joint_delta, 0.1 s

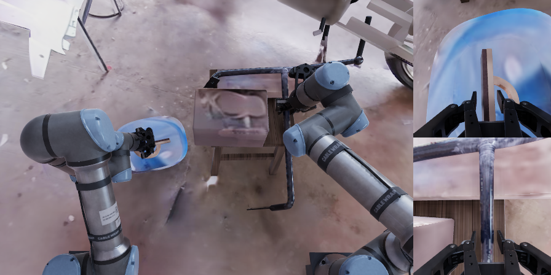R joints -60 -92 -110 -54 92 29, 530 -258 425, 19 16 -97, 3 -99 -16, 42. L joints -82 -140 -125 13 72 85, 565 285 54, 35 -27 -90, -93 -22 -29, 41. Camera 0 3 1381, 41 1 -91, 1 -100 -1

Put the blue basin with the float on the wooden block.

R499508507483500499504 L504515489494499504505
